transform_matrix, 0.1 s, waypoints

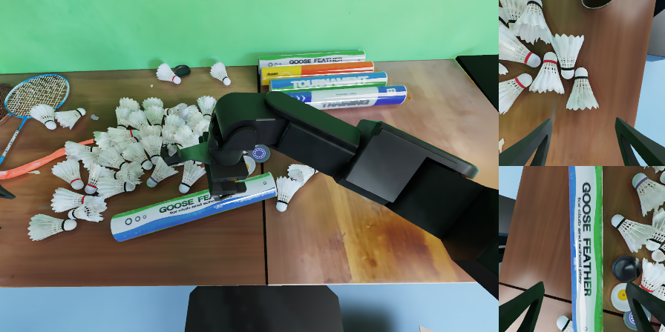R 437 112 154, -10 34 -94, 96 29 1, 84. L 368 556 138, 4 -33 -94, -99 -16 1, 66. Base. Camera 221 24 562, 52 4 -85, 2 -100 -3
right matrix: -0.278 0.956 -0.095 0.437 0.893 0.294 0.340 0.112 0.353 0.009 -0.936 0.154; gripper: 0.084
left matrix: 0.151 -0.988 0.041 0.368 -0.931 -0.156 -0.331 0.556 0.333 0.012 -0.943 0.138; gripper: 0.066
base: 0.000 0.000 0.000

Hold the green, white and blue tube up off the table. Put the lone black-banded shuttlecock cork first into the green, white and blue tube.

right matrix: -0.278 0.956 -0.095 0.429 0.893 0.294 0.340 0.138 0.353 0.009 -0.936 0.111; gripper: 0.085
left matrix: 0.240 -0.970 0.022 0.371 -0.920 -0.235 -0.314 0.566 0.310 0.056 -0.949 0.098; gripper: 0.067
